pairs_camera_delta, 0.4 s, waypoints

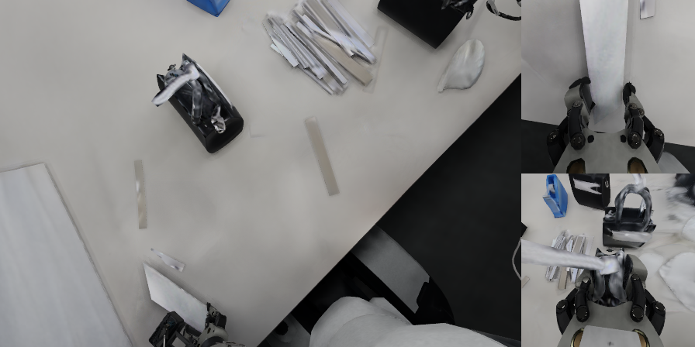R 379 -441 668, -65 -55 52, 67 -74 5, 49. L -136 345 797, -35 -14 93, 55 -83 8, 53. Camera 853, 0 -7 -100

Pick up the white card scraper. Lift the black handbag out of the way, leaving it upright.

R: position x=-1 y=-2 z=-4 rotation rx=+0.4 ry=-0.3 rz=-0.4 grip=-6 | L: position x=+0 y=+0 z=+0 rotation rx=+0.1 ry=+0.1 rz=-0.2 grip=-6
